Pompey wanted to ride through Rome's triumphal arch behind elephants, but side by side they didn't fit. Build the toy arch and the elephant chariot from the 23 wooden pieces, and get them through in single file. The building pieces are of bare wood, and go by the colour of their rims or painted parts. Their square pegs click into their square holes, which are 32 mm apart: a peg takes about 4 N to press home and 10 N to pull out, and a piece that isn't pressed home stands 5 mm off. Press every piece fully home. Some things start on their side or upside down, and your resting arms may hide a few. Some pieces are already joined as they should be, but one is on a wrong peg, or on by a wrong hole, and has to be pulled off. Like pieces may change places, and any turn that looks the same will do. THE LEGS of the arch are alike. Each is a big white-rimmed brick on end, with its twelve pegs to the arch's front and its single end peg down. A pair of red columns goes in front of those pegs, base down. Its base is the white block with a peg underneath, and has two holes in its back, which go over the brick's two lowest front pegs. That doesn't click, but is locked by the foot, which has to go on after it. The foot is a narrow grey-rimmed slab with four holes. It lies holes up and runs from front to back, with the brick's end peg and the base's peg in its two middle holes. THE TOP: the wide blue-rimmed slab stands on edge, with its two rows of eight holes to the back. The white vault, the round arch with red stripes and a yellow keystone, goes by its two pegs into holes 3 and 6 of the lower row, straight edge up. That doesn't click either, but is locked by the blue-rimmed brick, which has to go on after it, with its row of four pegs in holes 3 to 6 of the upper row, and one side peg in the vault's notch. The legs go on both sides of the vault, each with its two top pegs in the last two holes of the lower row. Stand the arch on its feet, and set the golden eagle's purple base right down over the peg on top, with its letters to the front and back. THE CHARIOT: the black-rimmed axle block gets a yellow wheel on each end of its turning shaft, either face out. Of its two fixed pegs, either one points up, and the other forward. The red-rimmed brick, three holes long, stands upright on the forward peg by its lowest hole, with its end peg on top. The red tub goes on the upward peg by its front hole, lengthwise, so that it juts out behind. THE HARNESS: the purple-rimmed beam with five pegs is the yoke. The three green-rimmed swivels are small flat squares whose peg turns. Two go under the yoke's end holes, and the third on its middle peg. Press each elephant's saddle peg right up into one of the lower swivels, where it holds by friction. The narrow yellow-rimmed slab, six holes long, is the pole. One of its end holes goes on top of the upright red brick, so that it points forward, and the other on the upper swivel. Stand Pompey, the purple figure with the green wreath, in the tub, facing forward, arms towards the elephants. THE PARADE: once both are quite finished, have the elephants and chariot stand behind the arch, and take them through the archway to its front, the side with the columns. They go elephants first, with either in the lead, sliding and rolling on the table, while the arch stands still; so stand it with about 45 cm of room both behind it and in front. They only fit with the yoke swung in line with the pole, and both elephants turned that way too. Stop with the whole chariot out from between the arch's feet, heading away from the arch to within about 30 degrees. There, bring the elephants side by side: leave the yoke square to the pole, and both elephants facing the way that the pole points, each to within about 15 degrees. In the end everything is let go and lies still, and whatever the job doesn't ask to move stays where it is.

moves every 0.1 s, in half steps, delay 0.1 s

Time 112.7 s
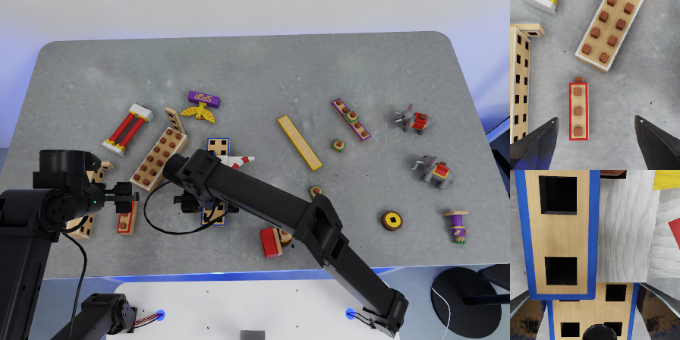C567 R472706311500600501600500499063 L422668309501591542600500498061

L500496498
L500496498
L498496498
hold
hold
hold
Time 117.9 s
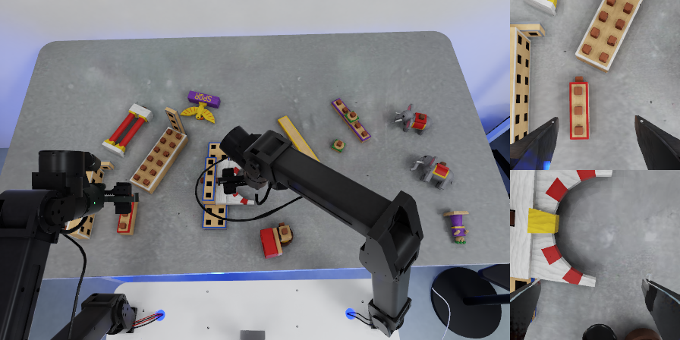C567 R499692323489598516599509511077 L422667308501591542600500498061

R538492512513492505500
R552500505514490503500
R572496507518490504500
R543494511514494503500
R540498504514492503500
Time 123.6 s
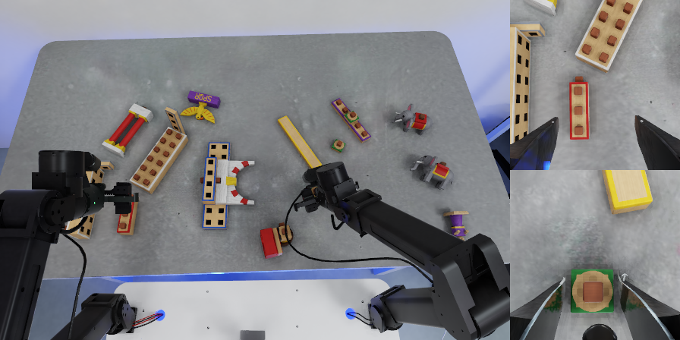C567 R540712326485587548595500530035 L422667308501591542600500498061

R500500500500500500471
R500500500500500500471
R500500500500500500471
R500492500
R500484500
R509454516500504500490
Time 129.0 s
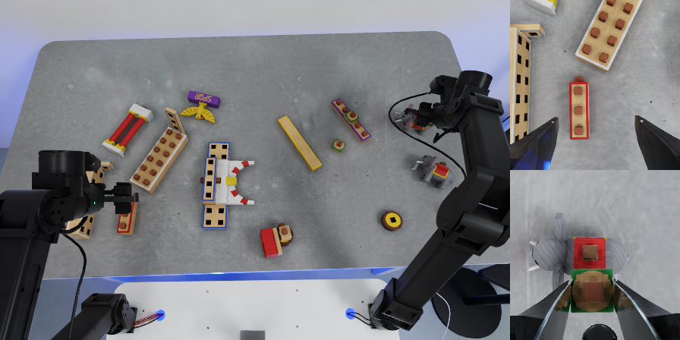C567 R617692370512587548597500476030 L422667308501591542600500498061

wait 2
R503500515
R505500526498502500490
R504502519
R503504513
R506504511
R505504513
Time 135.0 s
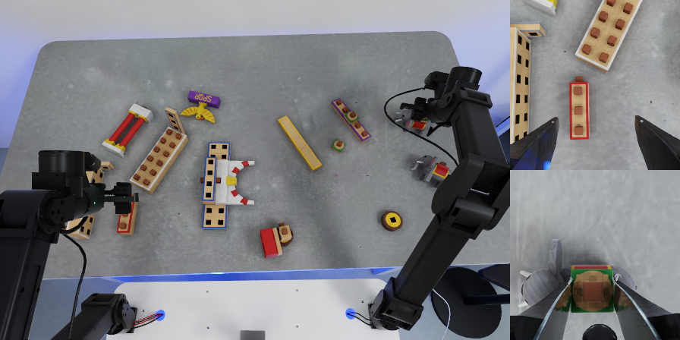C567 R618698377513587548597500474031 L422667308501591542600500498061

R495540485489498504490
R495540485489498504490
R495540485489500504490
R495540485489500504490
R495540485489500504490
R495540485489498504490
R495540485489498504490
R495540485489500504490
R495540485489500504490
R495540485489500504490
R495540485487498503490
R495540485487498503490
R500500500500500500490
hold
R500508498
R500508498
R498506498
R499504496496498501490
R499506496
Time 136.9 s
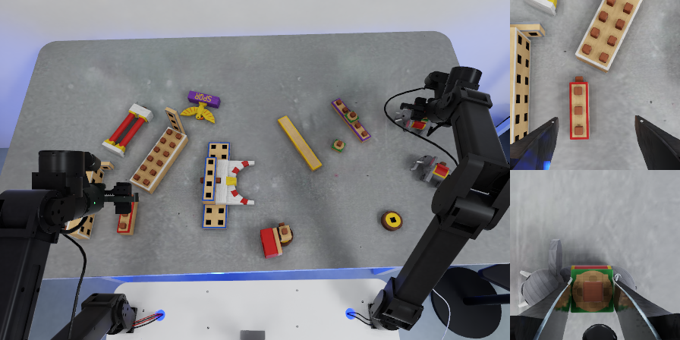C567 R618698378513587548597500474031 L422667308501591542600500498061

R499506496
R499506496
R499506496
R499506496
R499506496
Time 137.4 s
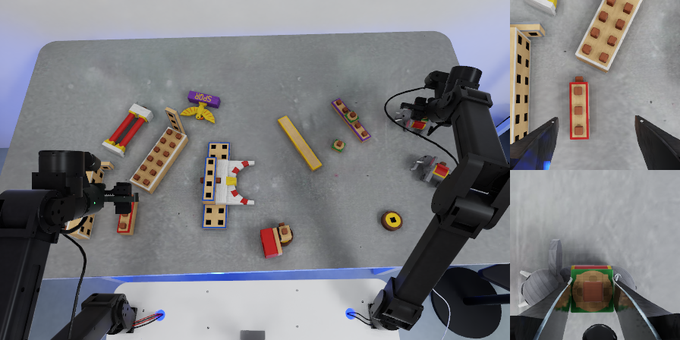C567 R618698378513587548597500474031 L422667308501591542600500498061

R499506496
R499506496
R499504496
R499504496
R498504498
R498504498
R498504498
R498504498
R498504498
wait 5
R497472497
R494440499
R465438499500498500490
R444438513511496496490
R429442518513494497490
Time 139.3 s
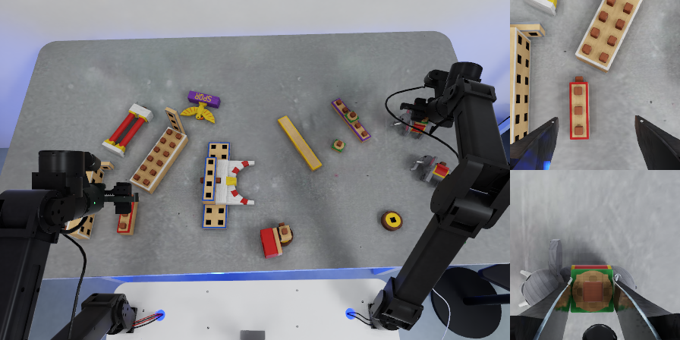C567 R614695374511591540597500475030 L422667308501591542600500498061

R451450518515498497490
R456456513515500497490
R452458506513500497490
R435452509515498497490
R450454516516498499490
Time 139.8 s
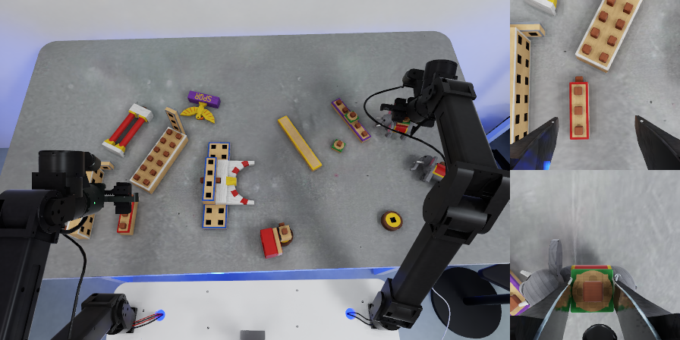C567 R599692371509592539598499480030 L422667308501591542600500498061

R453458510516500499490
R451460502515502499490
R433456500515498499490
R449456510516498499490
R454462505516500499490
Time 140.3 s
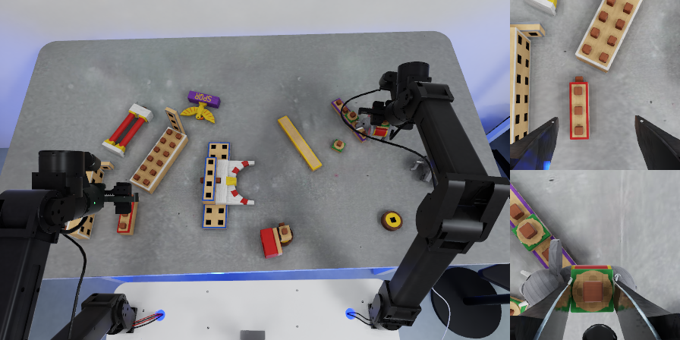C567 R584690368507592539599500484030 L422667308501591542600500498061

R452464496515502497490
R436460493515498499490
R452460504516498501490
R458464497516500501490
R452466488516500499490
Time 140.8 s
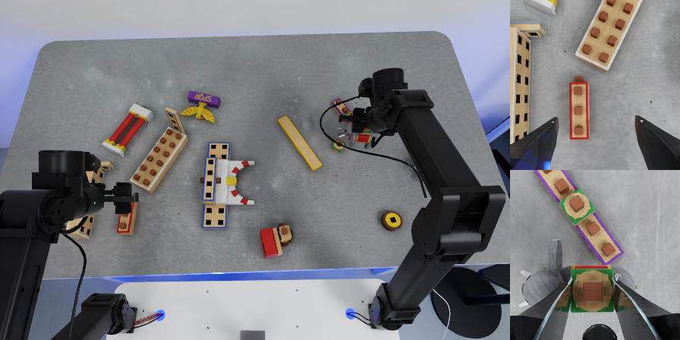C567 R572689362506592538599499487030 L422667308501591542600500498061

R434464484516498501490
R453462500518500502490
R460466496518500502490
R456468485518500500490
R440468475518498502490
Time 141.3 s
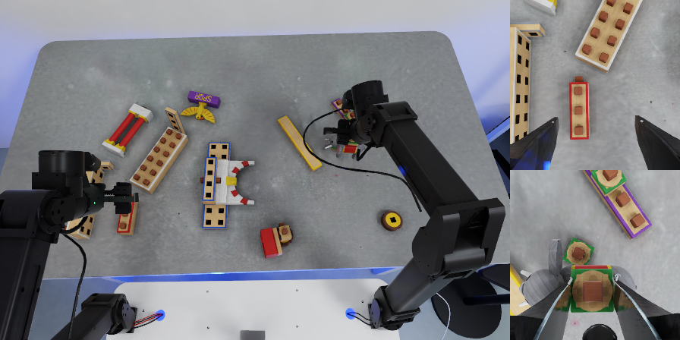C567 R561689353506592538599498490030 L422667308501591542600500498061

R457466493518500504490
R463468490518500504490
R459472479518500504490
R445474468518498504490
R460472487517500506490
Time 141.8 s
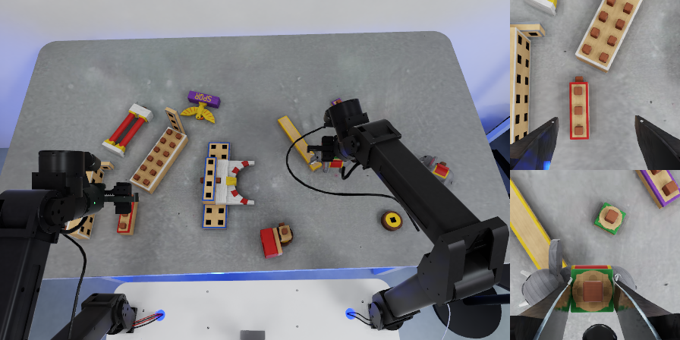C567 R550689342504592538600497495030 L422667308501591542600500498061

R466474485518500504490
R465478474520500504490
R456478466519498506490
R465476484519500508490
R475480495519502506490
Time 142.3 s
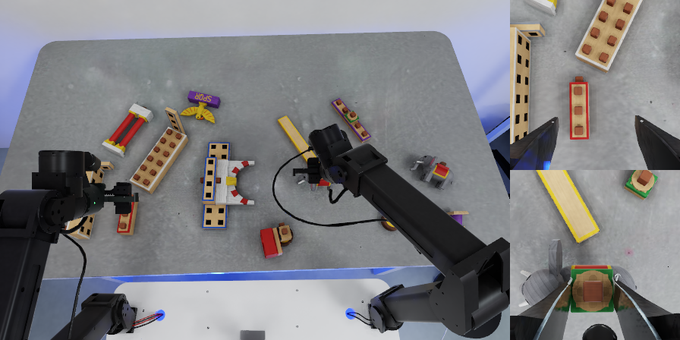C567 R542690330503592539600497499030 L422667308501591542600500498061

R480486498517502506490
R482488498517502506490
R481484504517502508490
R483480511519502508490
R485478513519502508490
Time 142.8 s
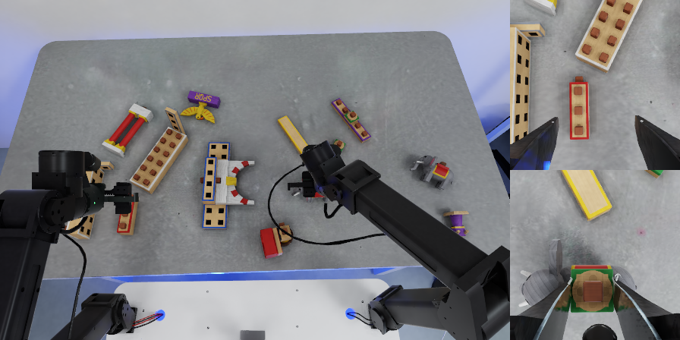C567 R539694324503592540600496501030 L422667308501591542600500498061

R485478513517502508490
R485478513517504508490
R485480513517504508490
R486478516517502508490
R488474520516502510490
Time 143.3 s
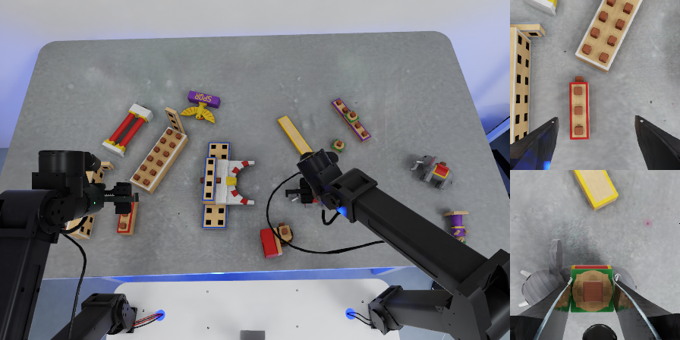C567 R538696321503591541600496502030 L422667308501591542600500498061

R489472524516504510490
R489472524517504508490
R489472524515504507490
R489472524515504507490
R492476519511502506490
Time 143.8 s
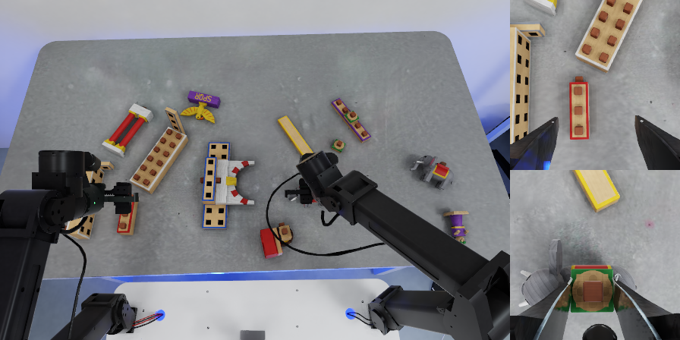C567 R537695322502590543600497501030 L422667308501591542600500498061

R495482513509502504490
R496490507
R499496504
hold
hold
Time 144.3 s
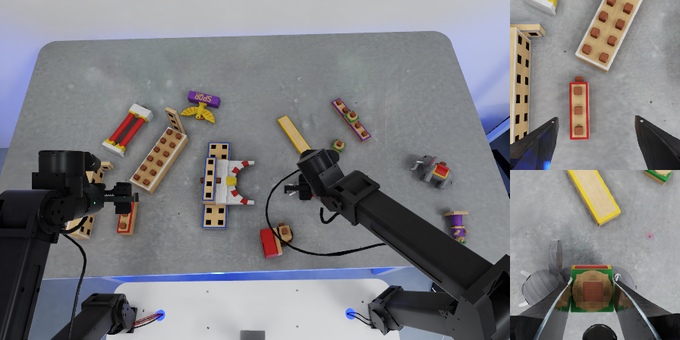C567 R537693324500588547600499500030 L422667308501591542600500498061

R500508502
R500514502504500501490
R500520500
R501520496502502498490
R500514498
R502514498
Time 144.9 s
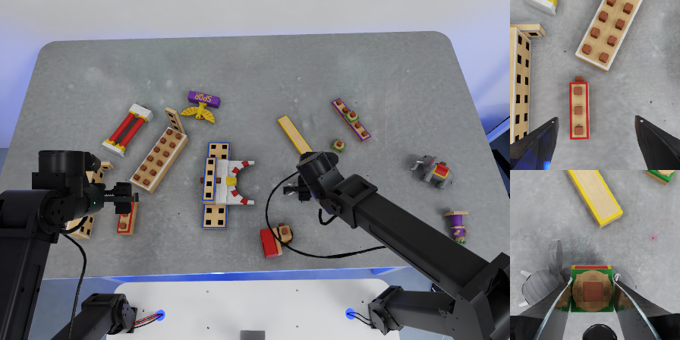C567 R536695324500587549600500500030 L422667308501591542600500498061

R502514498
R503516497
R503514497
R503510497
R503508497
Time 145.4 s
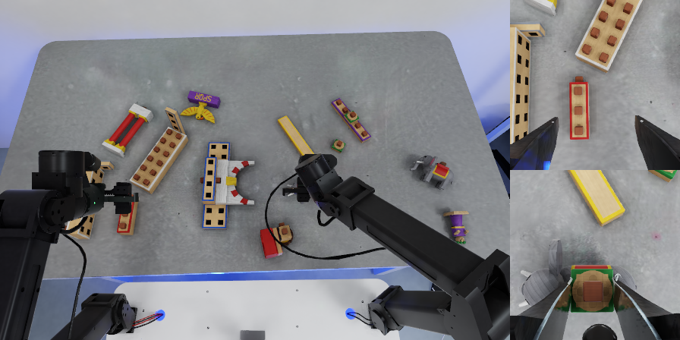C567 R536697324500587550600500499030 L422667308501591542600500498061

R503506497
R503506497
R502504498
R502504498
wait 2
R500502498500500500516
R500502498500500500516
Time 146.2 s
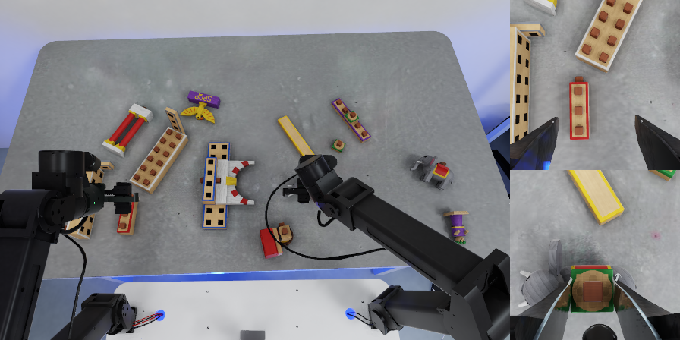C567 R536697324501587550600500499031 L422667308501591542600500498061

R500502498500500500514
hold
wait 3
R498496498
R499490494
R499466484
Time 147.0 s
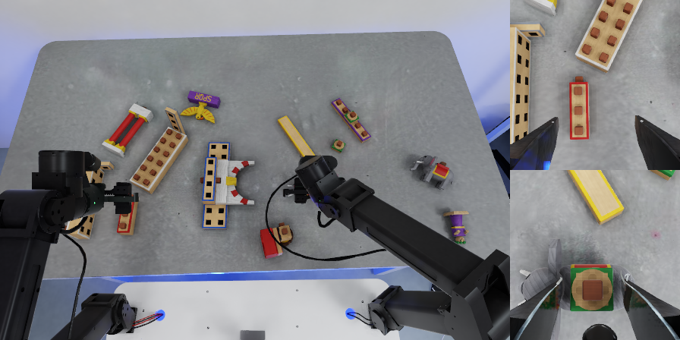C567 R536697324500587550600500499045 L422667308501591542600500498061

R499442475
R500418471
R503410468
R507444477
R506480489
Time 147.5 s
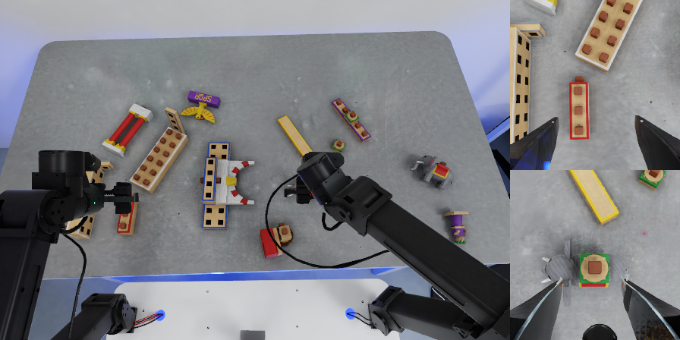C567 R535682319499586551600501500045 L422667308501591542600500498061

R505502495
hold
hold
hold
hold
hold
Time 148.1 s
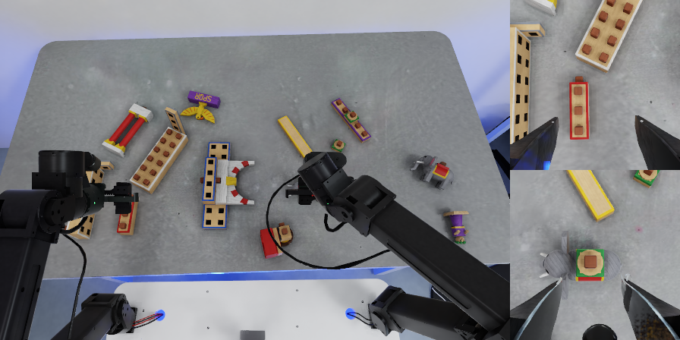C567 R536681318500587550600500499045 L422667308501591542600500498061

hold
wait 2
R509496514496504499477
R520494529493506496477
R536494544487508495487
R543496548481508494500
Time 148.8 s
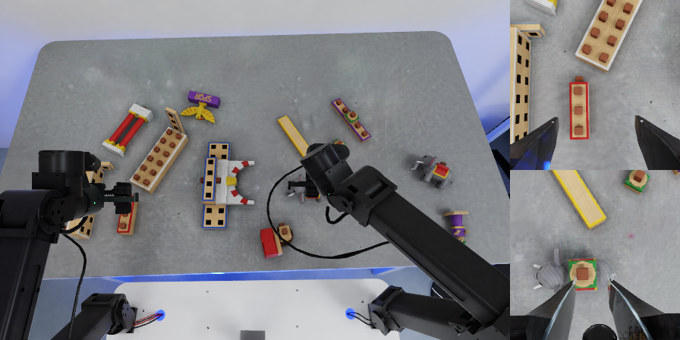C567 R539679322504588548600498495024 L422667308501591542600500498061

R546496551481508494500
R552500546480508496500
R556502543480508496500
R557504541480508498500
R534506524486504499500
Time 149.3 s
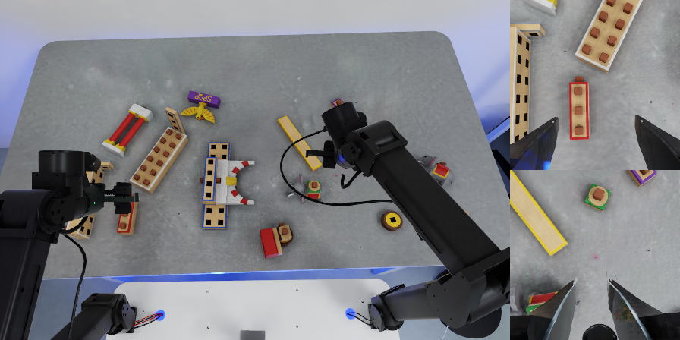C567 R552678335513593535599492485023 L422667308501591542600500498061

R537506520487504501500
R548506527485506503500
R564508536483510503500
R539508519487504503500
R538510512487504503500
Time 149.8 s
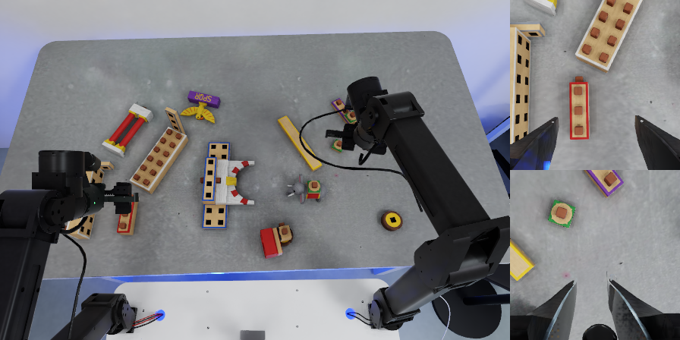C567 R564679343515596525597490478023 L422667308501591542600500498061

R550510517485506505500
R569514523483508504500
R543512511487504505500
R540512506488504508500
R549512508488506508500
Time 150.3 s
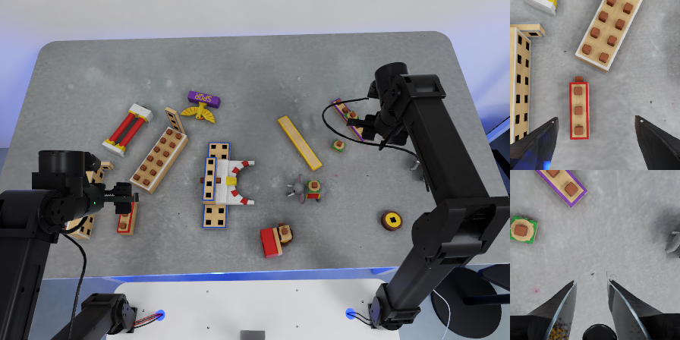C567 R576680347515598515596490473023 L422667308501591542600500498061

R571516513486510507500
R544514505489504506500
R541514501490504508500
R551516501489506512500
R571520501487510512500
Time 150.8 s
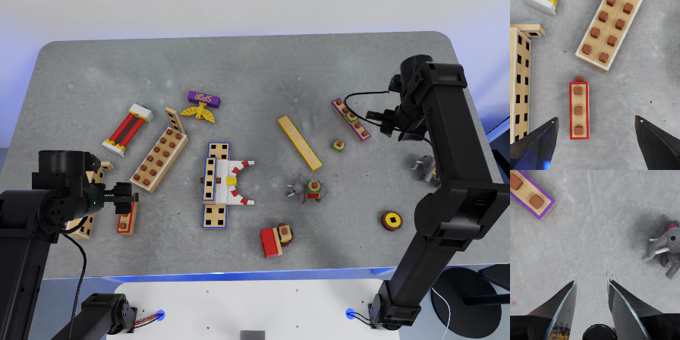C567 R589682350512599508594491467023 L422667308501591542600500498061

R546518495490504508500
R538516494490502510500
R548516494491504512500
R570522490489510514500
R545518489492506510500
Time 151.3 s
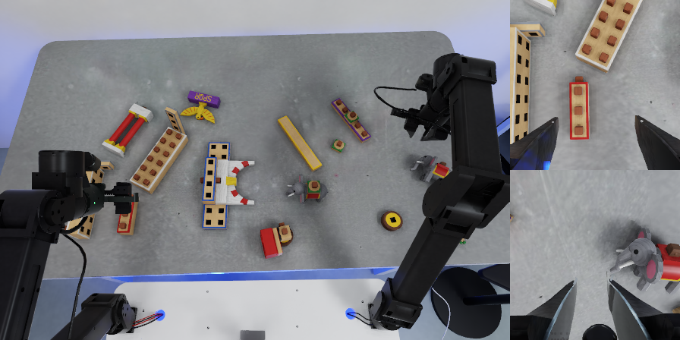C567 R604685350507600501592494460023 L422667308501591542600500498061

R535518487494504511500
R544520485493506513500
R561524482491510514500
R545520483492506510500
R526516483494502511500
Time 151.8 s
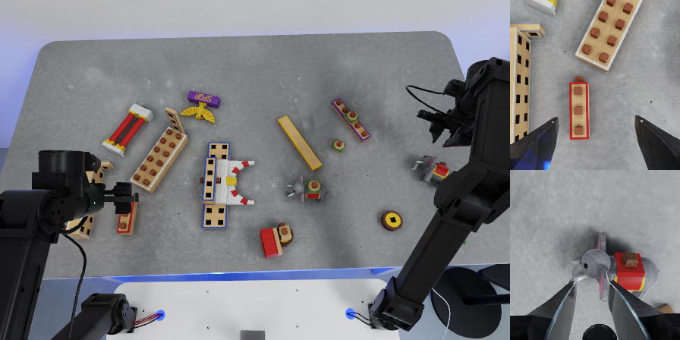C567 R618688347502600496588496453023 L422667308501591542600500498061

R519512488497502512500
R523516487497504512500
R524516485496504509500
R513514488496502509500
R508512491498502510500
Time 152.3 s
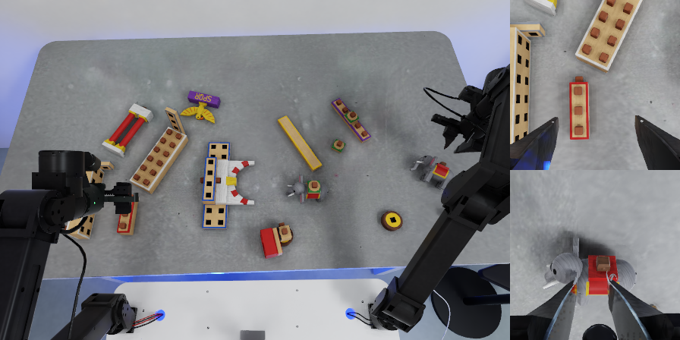C567 R625690344498600494587499450023 L422667308501591542600500498061

R506510493498502508500
R508510493498502508500
R508510493498500508500
R508512493498500510500
R501510494498500508500
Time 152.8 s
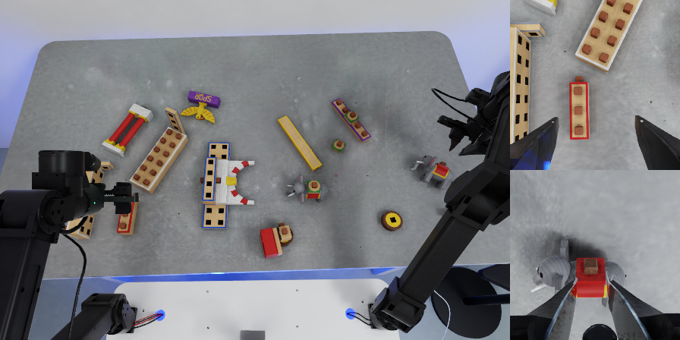C567 R629691343496600494586500449023 L422667308501591542600500498061

R495510497498500508500
R490508498499500506500
R490506498499500506500
R492506498
R492506500
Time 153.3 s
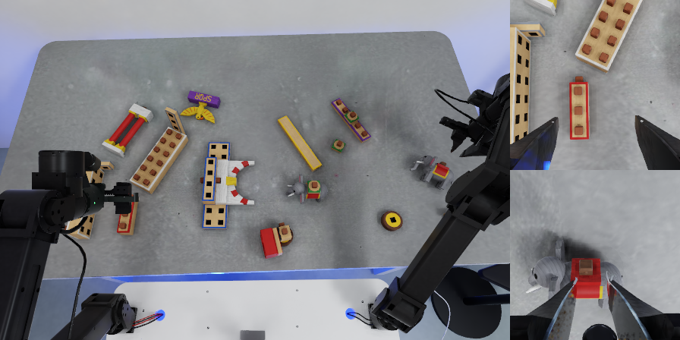C567 R629691343495600493586501449023 L422667308501591542600500498061

R494504499
R496504499
R498504500
hold
hold
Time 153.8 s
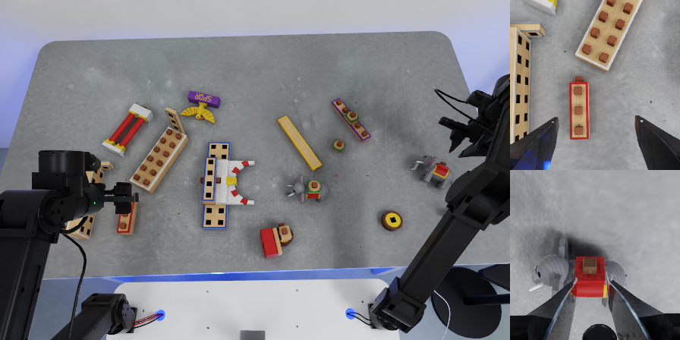C567 R628692343493599493586502448023 L422667308501591542600500498061

hold
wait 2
R498508498
R497518497
R496528499
R498528502500500500500
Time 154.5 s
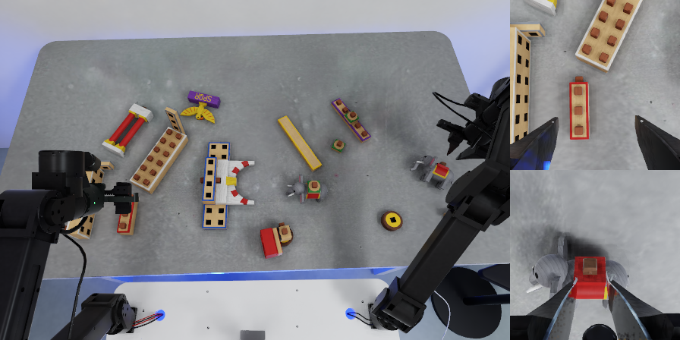C567 R628695342492599492586502449023 L422667308501591542600500498061

R498526502
R500518502
R500516502
R500514502
R498516500
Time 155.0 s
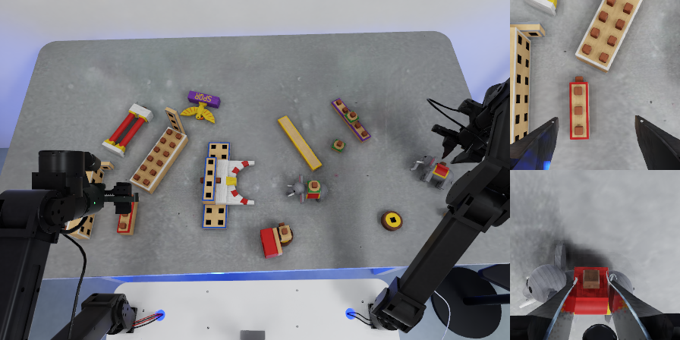C567 R627700342492599491586503449023 L422667308501591542600500498061

R498514500
R500512502
R500510502
R500506502
hold
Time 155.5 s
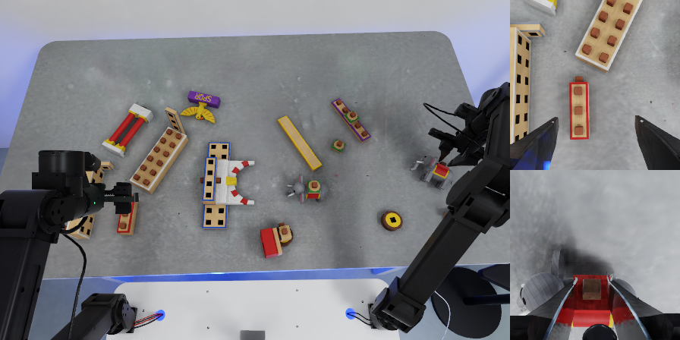C567 R627703341492599491586503449023 L422667308501591542600500498061

hold
hold
hold
R500498500500502498477
R500498500500502498477
R500500500500500500489
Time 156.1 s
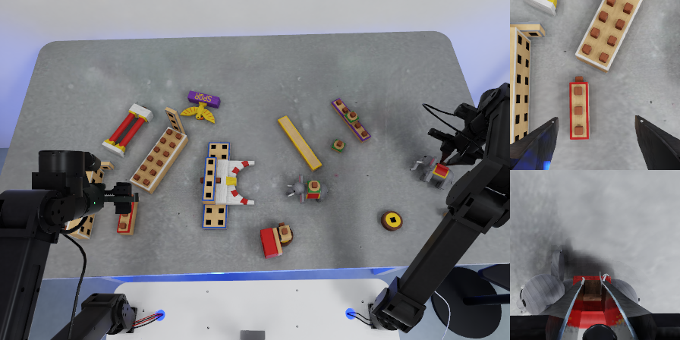C567 R627703342492599492586502449013 L422667308501591542600500498061

R500500500500500500488
R500500500500500500488
R498466502
R493432503502498498490
R466422513512490490490
R442434520522484482490
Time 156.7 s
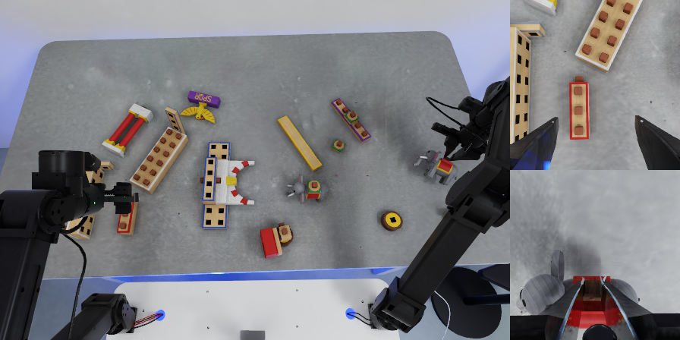C567 R626696343494600494586502449013 L422667308501591542600500498061

R431446526529480480490
R437456527533482478490
R464472517524490485490
R463474512526490485490
R452474506528488483490
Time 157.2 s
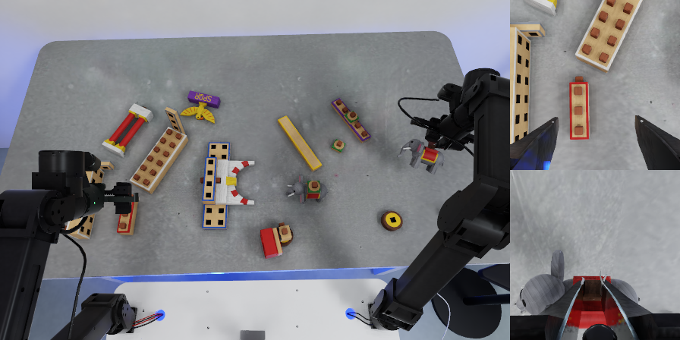C567 R611685346505599513593500462013 L422667308501591542600500498061

R459476508523488487490
R458474507530488486490
R451480498532488486490
R459480499527490489490
R459480501531490490490
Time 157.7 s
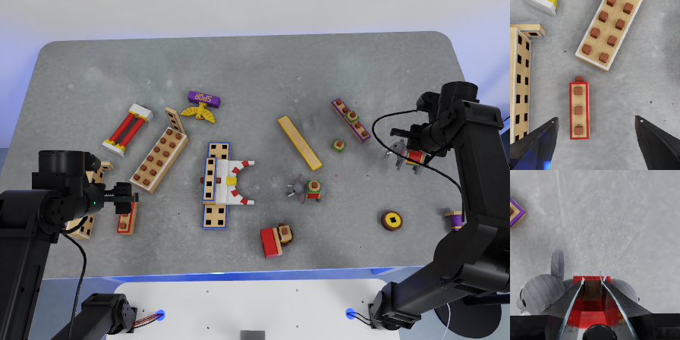C567 R598681344511594532596498473013 L422667308501591542600500498061

R451486490535488489490
R459484491529490490490
R460482494532490493490
R457492483537490491490
R464490486530492494490
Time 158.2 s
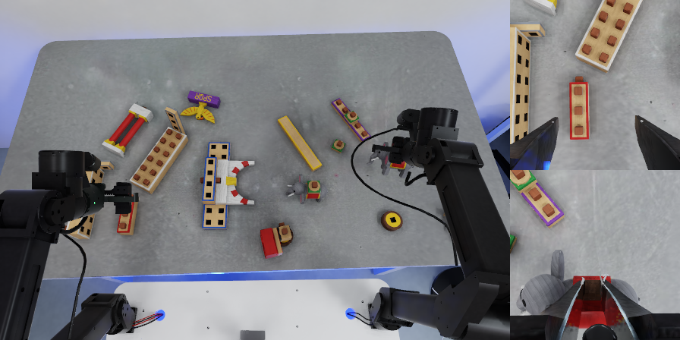C567 R587681339512585552598497482013 L422667308501591542600500498061

R466490489534492495490
R459496479540490494490
R465496482531492496490
R470492487533492497490
R471498482535492497490
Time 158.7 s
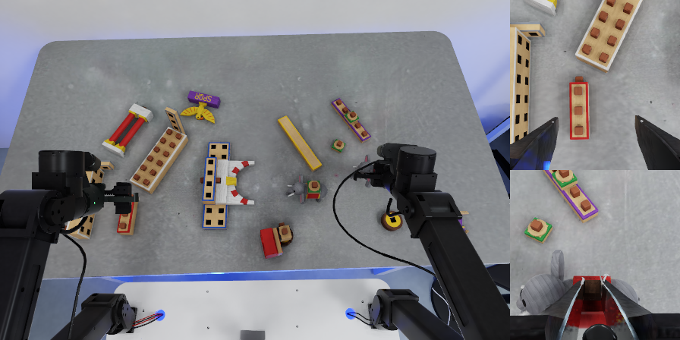C567 R576683331508572569600498491013 L422667308501591542600500498061

R470502477533492499490
R480500488529496500490
R489498496524498501490
R492500498520498500490
R494498501518500502490
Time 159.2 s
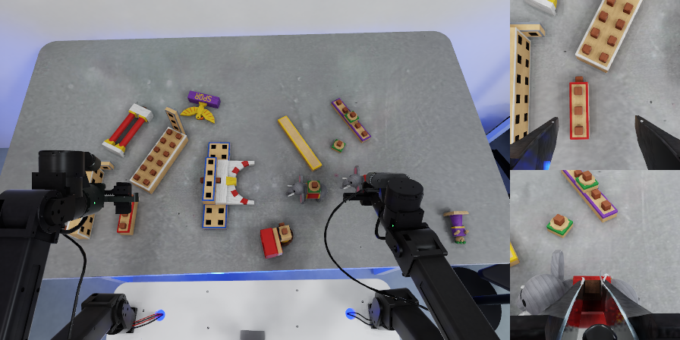C567 R570688325503560580600499497013 L422667308501591542600500498061

R496494501516500501490
R498492502516500501490
R498492502515500499490
R496492501515500499490
R498492502514500501490
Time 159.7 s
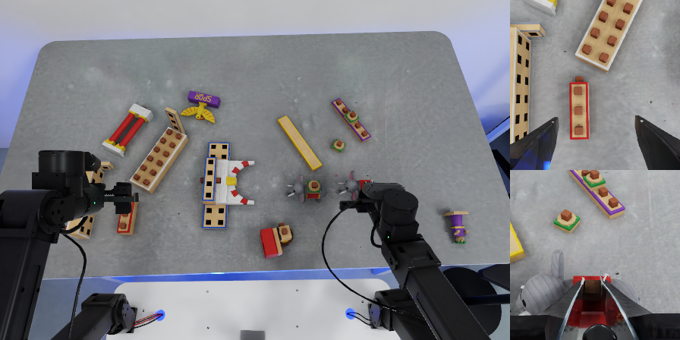C567 R568691323501555583600500500013 L422667308501591542600500498061

R501488504512502501490
R500484508510502500490
R502480511510502500490
R504482509510502500490
R505484507508502500490
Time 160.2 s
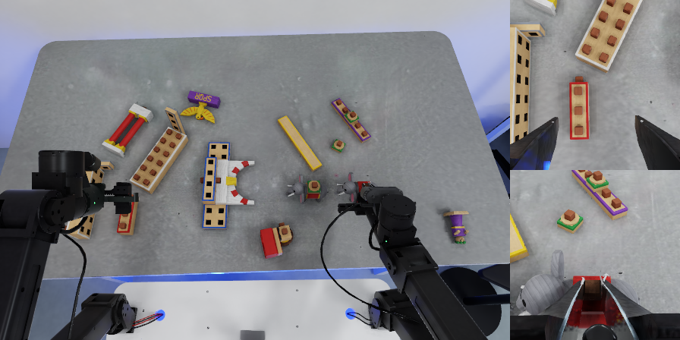C567 R568692323500553585600500500013 L422667308501591542600500498061

R503484507508502500490
R503488507506502499490
R503492505
R502496502
hold
